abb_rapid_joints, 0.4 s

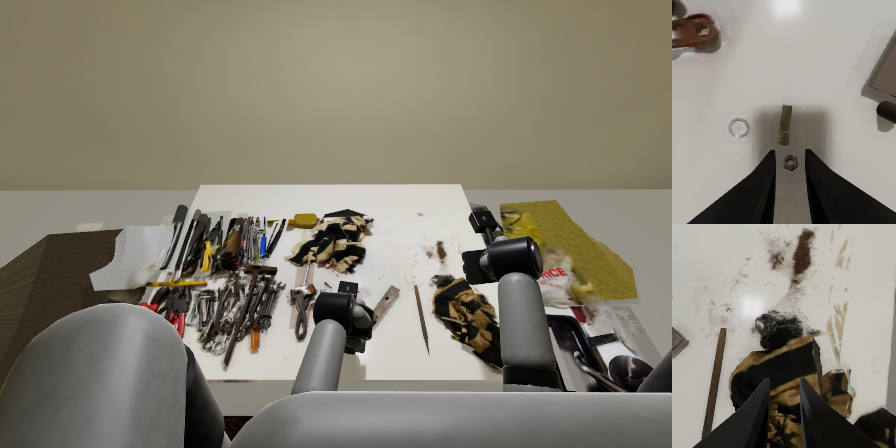R joints 17 1 3 -124 -42 70 -45, 511 -233 141, 53 8 -84, 14 -99 0, 18. L joints 23 -3 -18 -104 -3 72 12, 402 51 13, 25 -3 -97, -16 -99 -1, 19. Torso joints 327. Base. Camera 64 61 738, 70 1 -71, 1 -100 0
T_ROB_R: MoveAbsJ [17.3,0.6,2.9,-124.3,-41.8,69.8,-44.7], vmax, fine, tool0;
T_ROB_R: g_MoveTo 18.5;
T_ROB_L: MoveAbsJ [22.8,-3.2,-18.0,-103.9,-3.4,71.8,12.1], vmax, fine, tool0;
T_ROB_L: g_MoveTo 18.7;
Set_torso [326.7];
Set_base [0.0,0.0,0.0];

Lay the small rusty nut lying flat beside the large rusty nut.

T_ROB_R: g_MoveTo 19.4;
T_ROB_L: MoveAbsJ [23.4,-3.0,-18.0,-104.8,-3.4,71.8,12.1], vmax, fine, tool0;
T_ROB_L: g_MoveTo 20.0;
Set_base [-0.1,0.0,0.0];
